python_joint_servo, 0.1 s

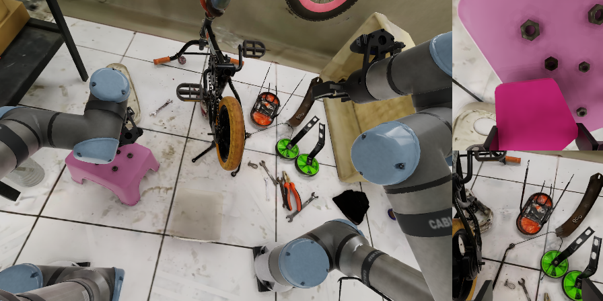R joints -72 -54 -111 -76 81 16, 381 -391 444, 50 -1 -86, -1 -100 1, 88. L joints -97 -85 -126 -47 106 136, 439 212 173, 24 25 -94, -62 79 5, 77. Camera -3 2 850, 47 -21 -86, -10 -98 19
right.servo_j([-1.250, -0.938, -1.937, -1.333, 1.407, 0.278])
right.gripper.move(0.088)
left.servo_j([-1.697, -1.479, -2.201, -0.813, 1.849, 2.381])
left.gripper.move(0.077)

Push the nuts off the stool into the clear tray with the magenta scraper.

left.servo_j([-1.488, -1.445, -2.267, -0.736, 1.919, 2.334])
left.gripper.move(0.037)
